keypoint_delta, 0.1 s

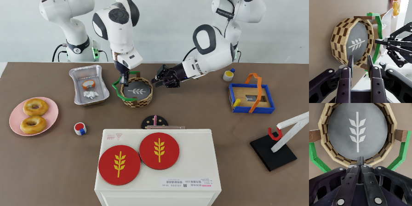R -103 813 703, 0 100 0, -7 0 -100, 0. L 30 793 698, -81 58 5, -58 -81 3, 28. Camera 887, 2 80 59, 100 -3 0

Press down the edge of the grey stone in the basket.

R498501502500499499500499499 L500500500503504500497496500
